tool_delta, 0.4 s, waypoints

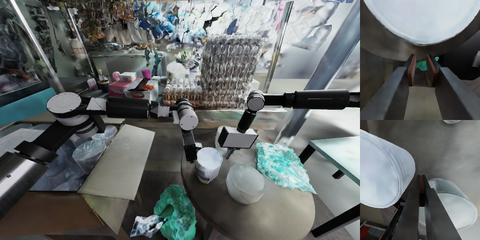R 232 488 405, -16 99 -1, 98 16 8, 0. L 54 487 391, 15 99 1, 8 0 -100, 17. Base. Camera 450, 0 55 83, 100 0 0

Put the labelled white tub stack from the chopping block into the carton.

R500501510 L498500511500500500499 B500500500
